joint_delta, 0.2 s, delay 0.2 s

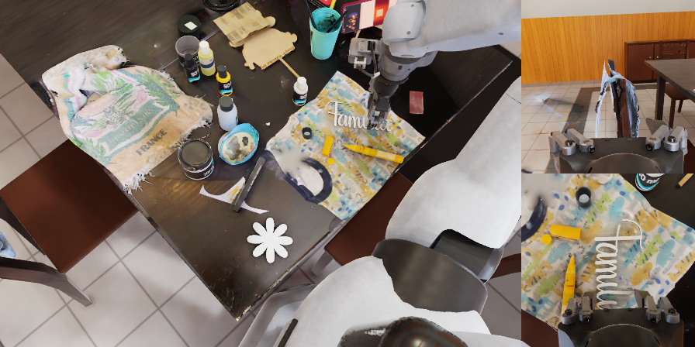R joints -60 -48 -26 116 80 -21 -33, 171 -535 40, -1 1 -100, 42 -91 -1, 55. L joints 78 -44 -52 -121 -50 34 6, 538 329 180, 93 -27 -25, -28 -96 0, 90. Camera 137 9 876, 20 -32 -93, -85 -52 0

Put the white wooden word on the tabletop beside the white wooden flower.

R501496506502499499498488
